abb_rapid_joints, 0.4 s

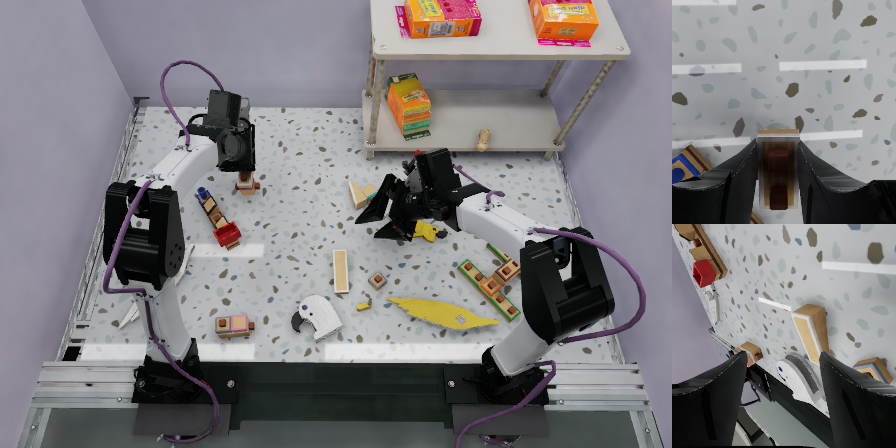R joints 23 93 58 -17 -32 49, 305 -62 111, 28 68 -68, -17 -66 -73, 58. L joints -10 113 87 -29 -1 -9, 474 222 96, 57 -8 -82, -3 -100 8, 31. Camera -170 15 961, 49 0 -87, 0 -100 1
T_ROB_R: MoveAbsJ [22.8,93.3,57.5,-17.0,-31.7,49.3], vmax, fine, tool0;
T_ROB_R: g_MoveTo 58.2;
T_ROB_L: MoveAbsJ [-9.8,112.5,87.2,-29.3,-1.2,-9.3], vmax, fine, tool0;
T_ROB_L: g_MoveTo 31.1;

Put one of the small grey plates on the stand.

T_ROB_R: MoveAbsJ [25.0,97.5,64.5,-35.9,-25.1,58.9], vmax, fine, tool0;
T_ROB_R: g_MoveTo 59.2;
T_ROB_L: MoveAbsJ [-8.8,115.6,83.2,-25.7,-3.7,-7.7], vmax, fine, tool0;
T_ROB_L: g_MoveTo 0.0;
